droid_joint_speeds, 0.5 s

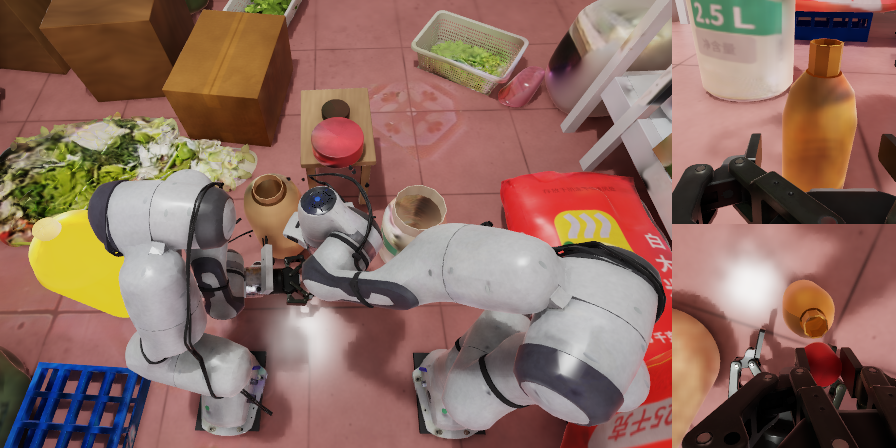R joints 56 -14 -3 -148 -1 134 -59, 258 37 197, 1 0 -100, -93 -36 -1, 30. L joints -13 21 12 -164 -100 97 3, 260 59 77, 14 -97 -21, -99 -14 0, 88. Camera -83 -12 1107, 46 2 -89, 1 -100 -2

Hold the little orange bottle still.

[0.00, 0.00, 0.00, 0.00, 0.00, 0.00, 0.00, 1.00, -0.04, 0.05, -0.17, 0.04, -0.21, 0.03, 0.02, 0.00]
